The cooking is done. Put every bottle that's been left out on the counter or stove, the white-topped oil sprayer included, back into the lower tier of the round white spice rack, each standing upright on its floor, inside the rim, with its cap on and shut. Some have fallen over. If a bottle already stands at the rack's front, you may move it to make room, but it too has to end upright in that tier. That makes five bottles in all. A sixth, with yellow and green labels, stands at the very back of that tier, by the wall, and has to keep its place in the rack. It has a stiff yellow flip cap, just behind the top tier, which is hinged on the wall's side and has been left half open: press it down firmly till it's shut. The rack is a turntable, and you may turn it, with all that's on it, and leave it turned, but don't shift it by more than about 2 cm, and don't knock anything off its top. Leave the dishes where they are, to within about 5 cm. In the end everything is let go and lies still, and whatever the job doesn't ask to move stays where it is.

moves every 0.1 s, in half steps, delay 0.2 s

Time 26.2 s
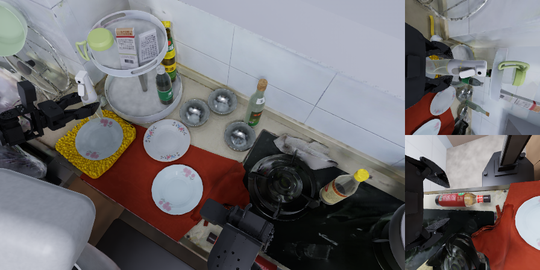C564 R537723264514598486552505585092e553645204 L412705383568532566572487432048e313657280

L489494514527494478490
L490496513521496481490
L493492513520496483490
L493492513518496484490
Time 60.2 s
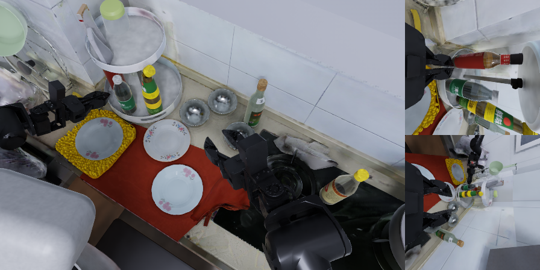C564 R510671333459545579589500546040e553639198 L414729402564540566572500430000e323653311

L486510509
L492510503
L493512499
L493512499
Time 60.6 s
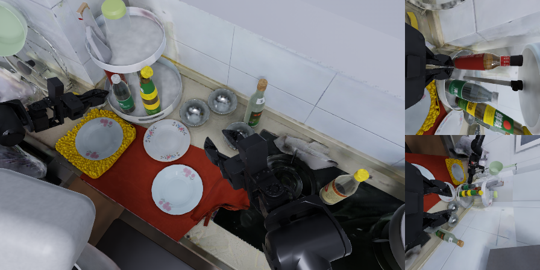C564 R510671333459545579589500546040e553639199 L413729404565541564570501429000e323652311

L493512499
L493512499
L494512497
L494510497
L494510497
L494510497
L494510497
L494510497
L494510497
R489494523497490497492 L483484489500498500514
R475488546496480496492 L469458481500496500509
R468474561500478497493 L470436476503498500508
R482480538501488499500 L491450486
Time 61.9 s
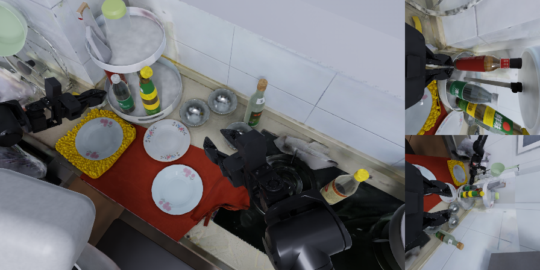C564 R507671336454548575585500552034e554641205 L409727403562542566573500431008e322647313

R481484540499486499491 L510470473508494497539
R474484553496478496492 L516468463514482491539
R470478560499478496494 L523470456513484490531
R471476558499480496489 L531472460511484491540
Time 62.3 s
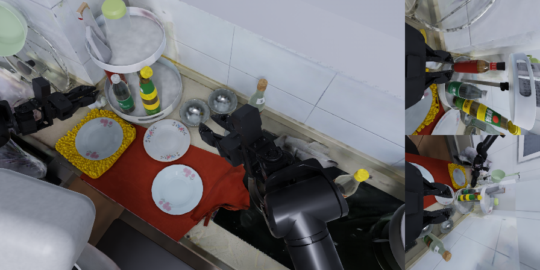C564 R502669346445550567578500563026e553643220 L407718399558536573578504437035e322637315

R470480560497478497491 L539466463513480490531
R470480557499478496493e473492588 L543464467511482489522
R471482558499478496490e467486588 L553460471514480488521
R468478561497476497492 L562456474515476490515
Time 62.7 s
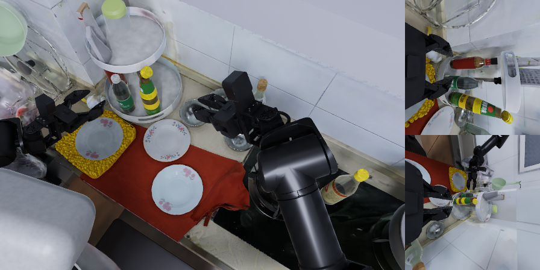C564 R496666357437553557566499575017e549641239 L412715391548528583585506448073e321646311

R474480558497480497494 L562456474510478487511
R479484550499484496500 L563458475510480487509
R479486544499484496500 L569458475513480490506
R479486541497484497500 L575460472510478490500
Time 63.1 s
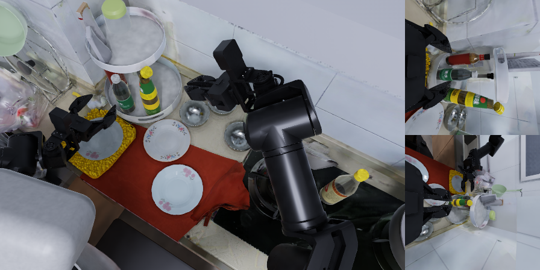C564 R490663367430555545554500584008e541637255 L421709386534519592593507464088e325664304

R485488533499490499492 L573458474510478490500
R493492524500494497492 L575456475511480489500e592596469
R496492518500494497500 L575460475510480490500e600588466
R496494513 L548474485504486493500
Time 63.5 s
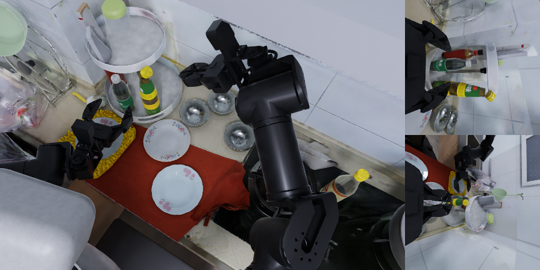C564 R486661373427557538546501589000e535633265 L435703381520510597598507479092e339682298

R499496507 L548474485506486491500
L549470487508482494500
L561472481507484493500e600550460
R500496500 L549472487507486493500e588540452
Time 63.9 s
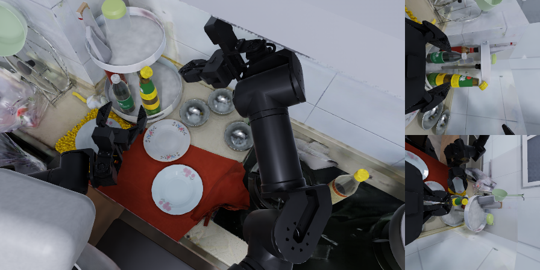C564 R486661375427558537545501589000e532632267 L443700378509507599599505490092e353693294

R500496500 L524486493501492493500
L516486507503492494500
L516482515504492496500e545512485
L520482514504492496500e548512482
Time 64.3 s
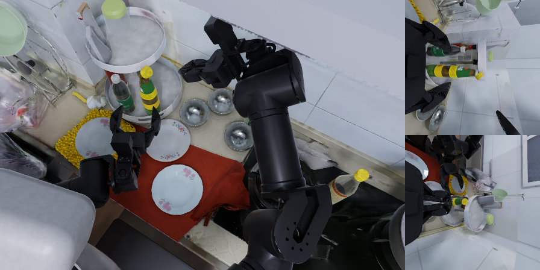C564 R486661375427558537545501589000e532632267 L451697375501503600600503499092e369700287

L512486514503492497500
L510486513503494497500
L507484510504494496500
L506486508504496496500
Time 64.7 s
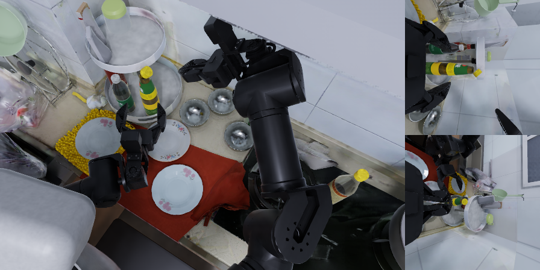C564 R486661375427558537545500589000e532632267 L455696377497502600600502503092e375701286

L509488508503496497500
L509486508e524502495
L507486507503496497500
L500490506
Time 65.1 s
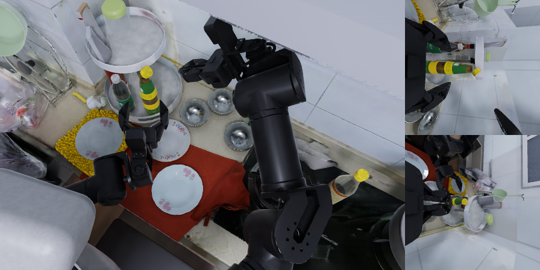C564 R486660375427558537545500589000e532632267 L457694378495500600600502505092e379701286

L497492506
L497490506
L497490506
L496488504
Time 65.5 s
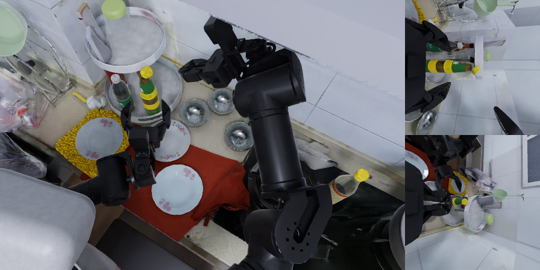C564 R486660375427558537545500589000e532632267 L458694378493500600600501507092e381702285

L496490504
L496490504
L496490504
L496490504
L496490504
L497492503
L497494503
L499496501
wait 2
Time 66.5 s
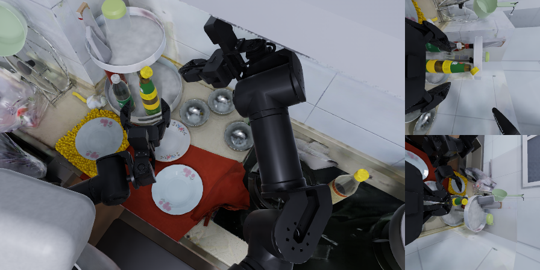C564 R486660375427558537545500589000e532632267 L457693378493500600600501507092e381702286

hold
L498498528
L495500551
L492500545
L495502534
L499502533
